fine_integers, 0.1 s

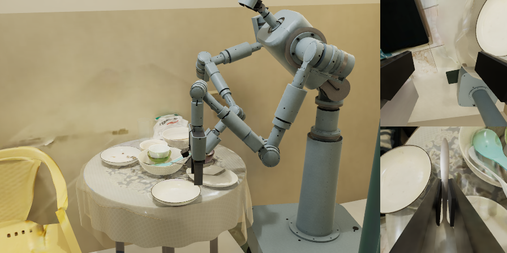R 447 83 88, 66 13 -73, 1 -99 -17, 8. L 456 420 197, 1 3 -100, -1 -100 -3, 88. Camera 624 1774 882, -10 -93 -34, -99 11 0
44730,8280,8756,-27841,687,-10615,800,45570,42023,19702,-31163,103,-89,8762

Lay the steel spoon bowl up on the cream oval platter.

35915,9598,7289,-27554,-306,-10195,0,45552,42026,19691,-31162,103,-68,8763
